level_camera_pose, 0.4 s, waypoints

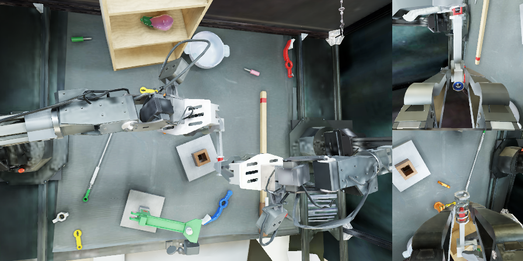R 201 540 -37, -49 87 -1, -87 -49 -3, 17. L 187 541 50, 86 51 0, -51 86 -5, 18. Camera 850, 25 96 7, 97 -26 0
R550635241451587499413451497017 L547635263586551500449586495018

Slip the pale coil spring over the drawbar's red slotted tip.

R550635249451587499413451498003 L547635262586550500450586494005
